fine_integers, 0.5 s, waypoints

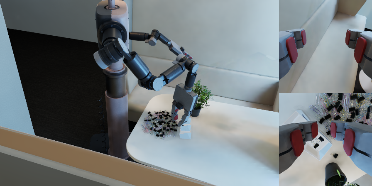R 385 -295 64, -14 8 -99, -55 82 14, 37. L 626 415 101, 76 1 -65, 0 -100 -2, 105. Base. Camera 59 -1722 1276, 5 82 -56, 100 -6 0
38542,-29520,6448,8885,-28961,-1785,3679,62577,41479,10127,-28339,157,-13158,10528,0,0,0

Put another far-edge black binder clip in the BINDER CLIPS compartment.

36560,-29833,4523,4922,-29452,-2474,3648,62581,41472,10129,-28335,159,-13154,10502,0,0,-4
